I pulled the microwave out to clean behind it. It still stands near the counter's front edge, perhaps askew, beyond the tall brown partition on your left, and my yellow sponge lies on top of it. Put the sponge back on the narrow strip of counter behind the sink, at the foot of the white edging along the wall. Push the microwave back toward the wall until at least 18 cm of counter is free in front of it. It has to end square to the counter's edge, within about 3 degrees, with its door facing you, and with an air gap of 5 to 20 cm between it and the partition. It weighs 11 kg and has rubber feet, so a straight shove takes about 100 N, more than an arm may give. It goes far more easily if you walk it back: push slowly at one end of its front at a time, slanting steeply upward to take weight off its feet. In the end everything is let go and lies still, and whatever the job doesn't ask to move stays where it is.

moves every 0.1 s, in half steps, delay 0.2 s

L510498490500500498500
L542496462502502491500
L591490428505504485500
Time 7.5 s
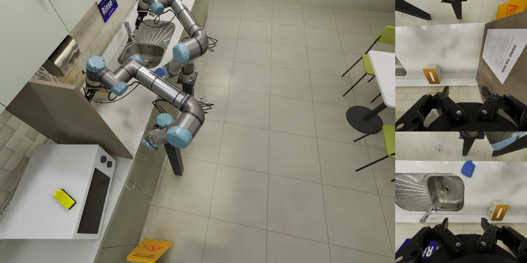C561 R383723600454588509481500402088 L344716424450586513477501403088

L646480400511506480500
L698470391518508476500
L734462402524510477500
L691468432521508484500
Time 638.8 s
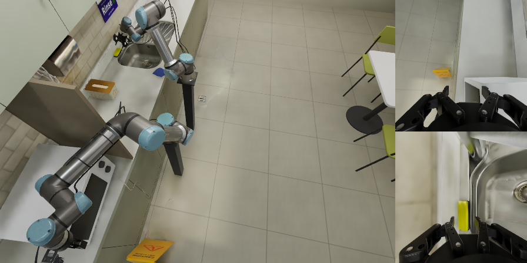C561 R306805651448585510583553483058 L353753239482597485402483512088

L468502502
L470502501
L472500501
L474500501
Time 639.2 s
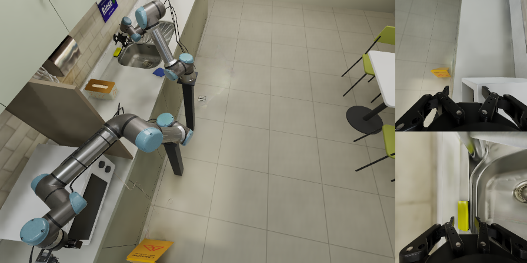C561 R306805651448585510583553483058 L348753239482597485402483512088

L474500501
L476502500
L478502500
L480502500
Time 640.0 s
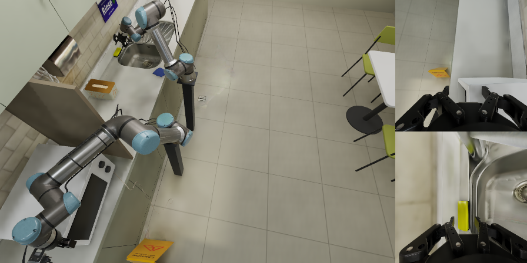C561 R306805651448585510583553483058 L341753240482597485402484512088

L488502500
L490500500
L492500499
L492500499
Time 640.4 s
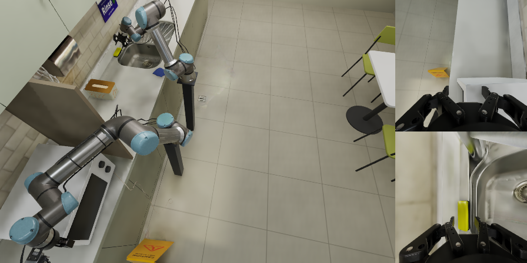C561 R306805651448585510583553483058 L339753240482597485402484512088

L494502499
L494502499
L494502499
L494502499
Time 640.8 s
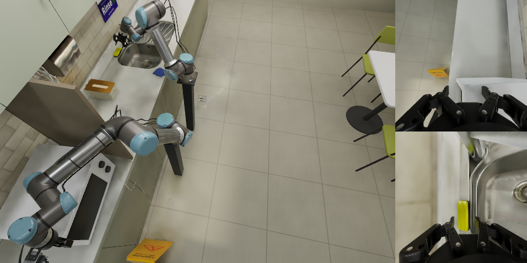C561 R306805651448585510583553483058 L338753240482597485402484512088

L494502499
L494502499
L494502499
L496502499
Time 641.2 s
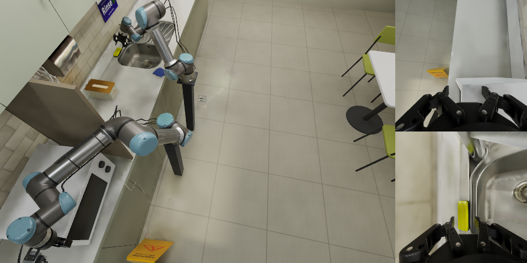C561 R306805651448585510583553483058 L337753240482597485402484512088

L496500499
L496500499
L496500499
hold
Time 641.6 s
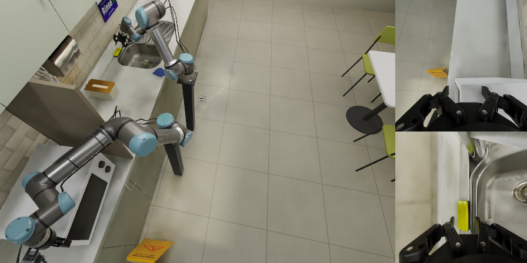C561 R306805651448585510583553483058 L336753240482597485402484512088

hold
hold
hold
hold
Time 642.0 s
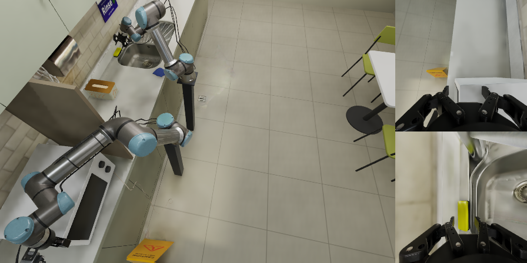C561 R306805651448585510583553483058 L335753240482597485402484512088

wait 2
L490508500
L466518502500500502500
L454524504
L456520504
L468514504
L480506504
L488502502
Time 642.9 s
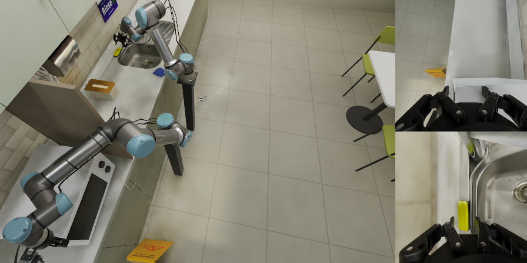C561 R306805651448585510583553483058 L331756240482597486402483512088

L492500501
L494500501
hold
hold
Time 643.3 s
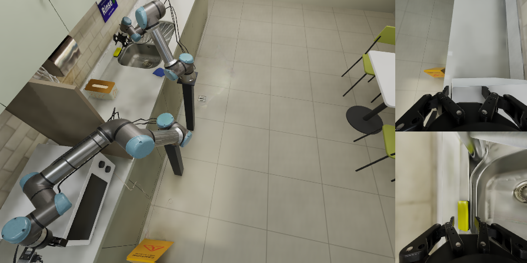C561 R306805651448585510583553483058 L330757241481597486402483512088

hold
hold
hold
hold
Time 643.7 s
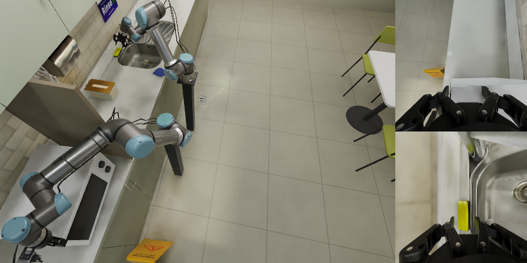C561 R306805651448585510583553483058 L329757241481597486402483512088

hold
L500502500
L498504500
L498506500
L496508501
L496510501
L496510501
L496510501
L496510501
L496510501
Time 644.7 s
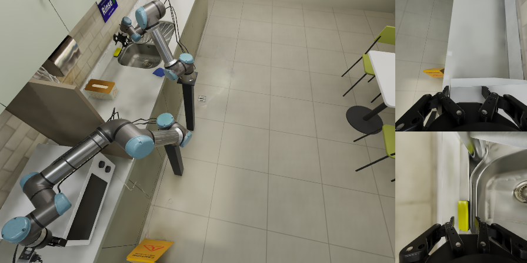C561 R306805651448585510583553483058 L329757241481597485402483512088

L496508501
L498508500
L500508500
L500506500
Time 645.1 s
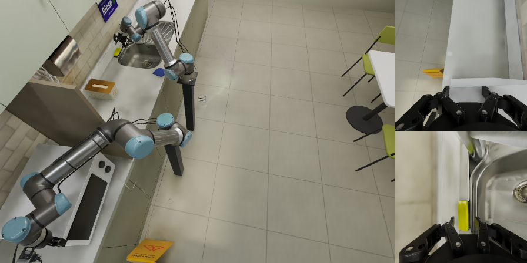C561 R306805651448585510583553483058 L328758241481597485402482512088

L500506502
L500506502
L500506502
L500506502
L500506502
L500506502
L500506502
L500506502
L500506502
L500506502
L500506502
L498506502
L498506502
L498506502
L498506500
L498506500
L498506500
L498506502
L498506502
L496506503
L496504503
L496504503
L496504503
L496504503
L494504503
L494504503
L494504503
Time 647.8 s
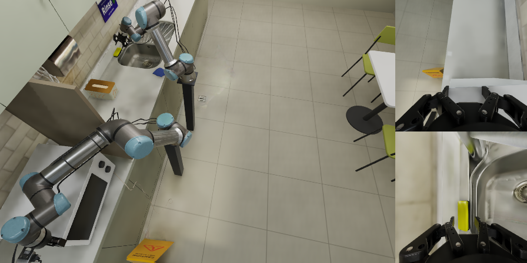C561 R306805651448585510583553483058 L328758241481597485402483512088

L494504503
L494504503
L494504503
L494504503
L494504503
L494504503
L494504503
L494504503
L494504503
L494504503
L494504503
L494504503
L494504503
L494504503
L494502503
L494502503
L492502503
L492502503
L492502503
L492500503
L492500503
L492500503
L492500503
L492500503
L492498503
L491498504
L491498504
L491498504
L491498504
L491498504
L491498504
L491498504
L491498504
L491498504
L491498504
L491498504
L491498504
L491498504
L491498504
L491498504
L491498504
L491498504
L491496504
L491496504
L491496504
L491496504
L492494503
L492494503
L492494503
L492494503
L492492503
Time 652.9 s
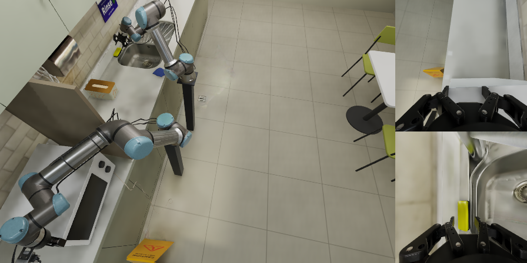C561 R306805651448585510583553483058 L328757241482597486402483512088

L492492503
L492492503
L492492503
L492492503
L492492503
L492492503
L492492503
L492492501
L492490501
L492490501
L492492501
L492490501
L492490501
L492490501
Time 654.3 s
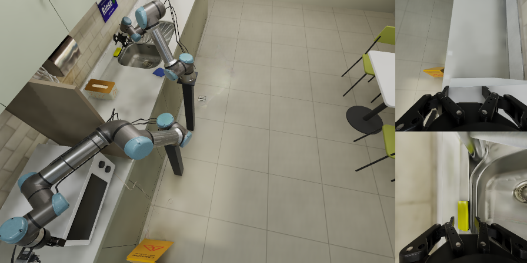C561 R306805651448585510583553483058 L328757241482597486402484512088

L492492501
L492492501
L492492501
L492492501
L492492501
L492492501
L492492501
L492492501
L492492503
L492492501
L492492501
L492492501
L492492501
L492492501
L492492503
L492492503
L492492501
L492490501
L490490502
L490490502
L490490502
L490492502
L490492502
L490490502
L490490502
L490490502
L491490504
L500500500500500500500
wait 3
L502500500
L504500499
L506500501
L508500501
L510498500
L510496500
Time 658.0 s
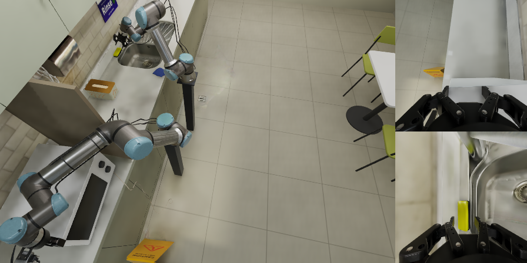C561 R306805651448585510583553483058 L328756241482597486402484512088

L510494500
L510496500
L510496500
L508496501
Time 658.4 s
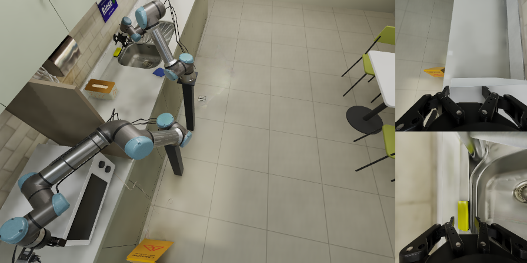C561 R306805651448585510583553483058 L329757241482597486402484512088

L506496499
L504496499
L504496499
L502496500
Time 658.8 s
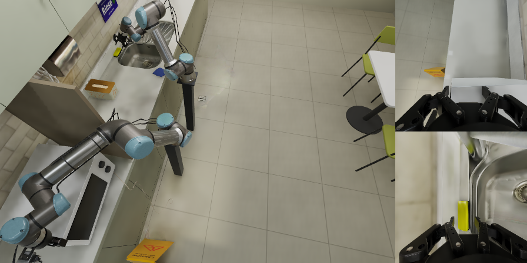C561 R306805651448585510583553483058 L329757241482597486402484512088

L502496500
hold
L498498500
L492500501498502502500
L488500502
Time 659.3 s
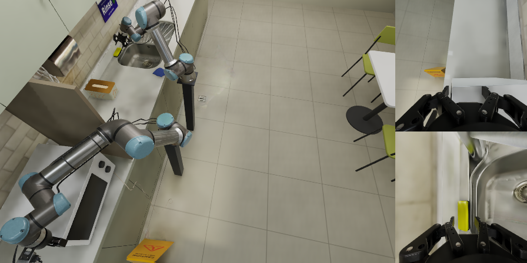C561 R306805651448585510583553483058 L330756241482597486402484512088

L490500502
L490502502
L494502501
L496502501
hold
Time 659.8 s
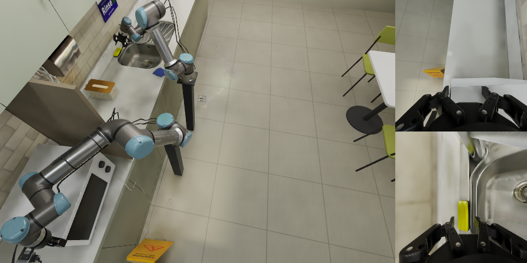C561 R306805651448585510583553483058 L329756241481597486402483512088

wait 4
L498502500
hold
L498502500
L498502500
L496502501
hold
hold
L496498499
hold
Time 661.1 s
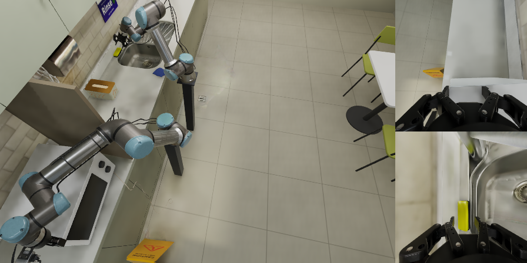C561 R306805651448585510583553483058 L328756241481597486402483513088

L496498499
hold
hold
L496500501
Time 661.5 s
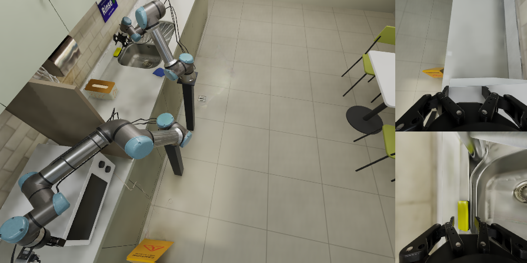C561 R306805651448585510583553483058 L328756241481597486402483513088

L496500501
L496498503
L494498503
L494498503
L492498503
L492498503
L492498503
L492498503
L492498503
L492498503
L492498503
L492498503
L492498503
L492498503
L492498503
L492498503
L492498503
L492498503
L492498503
L492498503
L491498504
L491498504
L491498504
L491496504
L489496504
L489496504
L489496504
L489494504
L489494504
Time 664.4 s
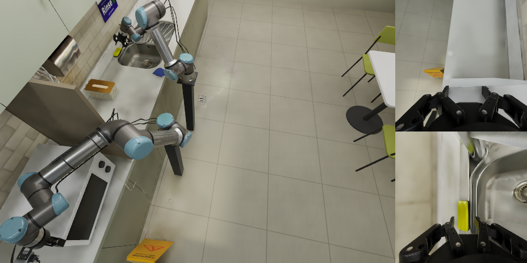C561 R306805651448585510583553483058 L328756241482597486402484512088

L487494504
L487494504
L487494504
L485492505
L485492505
L485492505
L485492505
L485492505
L485492505
L485492505
L485492505
L485492505
L485492505
L485492505
L485492505
L485492505
L485492505
L485492505
L485492505
L485492505
L485490505
L483490505
L483490505
L483490505
L483490505
L483490505
L483488505
L483488505
L483488505
L481488506
L481488506
L481488506
L481488506
L481488506
L481488506
L481488506
L481488506
L481488506
L481488506
L481488506
L481488506
L481488506
L481488506
L481488506
L481488506
L481486506
L481486506
L481486506
L481486506
L481486506
L481486506
L479486506
L479486506
L479486506
L479486506
L479486506
L479486506
L479486506
L479486506
L479486506
L479486506
L500500500500500500500
hold
L506506499
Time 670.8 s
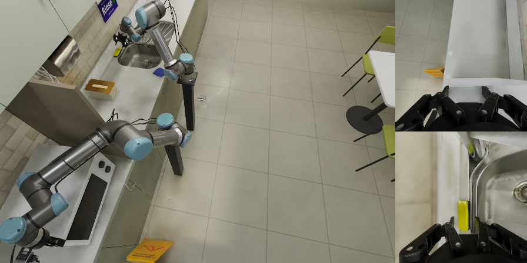C561 R306805651448585510583553483058 L327756241483597486402484512088

L506506499
L514500497
L520494496
L526486497
L530480497
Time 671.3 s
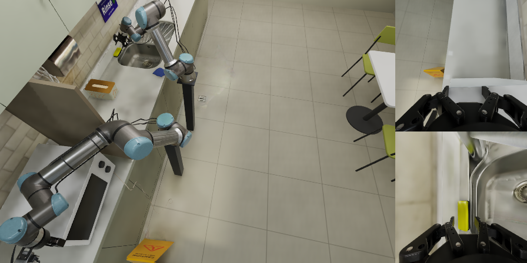C561 R306805651448585510583553483058 L328757240483597486402484512088

L532476498
L532476498
L526480499
L518486501
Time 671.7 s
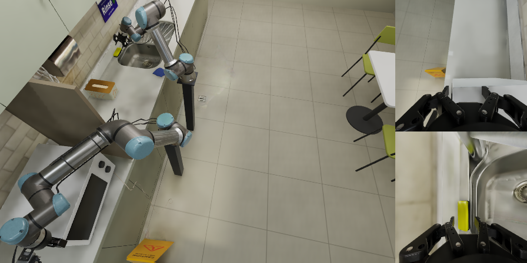C561 R306805651448585510583553483058 L330756240483597486402484512088

L512490500
L508494501
L506494501
L506494501
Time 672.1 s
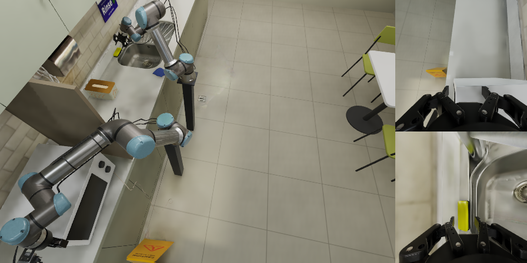C561 R306805651448585510583553483058 L332754240483597486402484512088

L506494501
L504496501
hold
hold
